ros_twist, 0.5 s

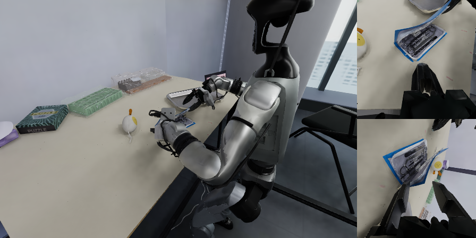R 304 -75 70, 46 69 -56, 33 45 83, 46. L 282 102 34, 35 -71 -62, -89 -46 2, 0. Camera -26 552 442, 44 -73 -53, -86 -52 0

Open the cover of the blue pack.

right_twist: {linear: {x: 0.040, y: 0.019, z: -0.006}, angular: {x: 0.44, y: 0.77, z: -0.76}}
right_gripper: {position: 0.046}
left_twist: {linear: {x: 0.031, y: -0.034, z: -0.054}, angular: {x: -0.01, y: 0.00, z: 0.00}}
left_gripper: {position: 0.000}
